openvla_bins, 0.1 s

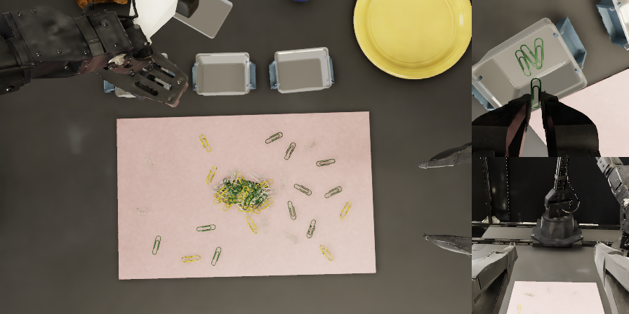R 187 40 534, -100 1 -7, -2 -100 5, 62. L -137 -106 816, -1 9 100, 88 47 -4, 6. Camera 862, -2 -7 -100

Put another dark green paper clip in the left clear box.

128 128 128 128 128 128 252 128 127 130 128 128 128 12
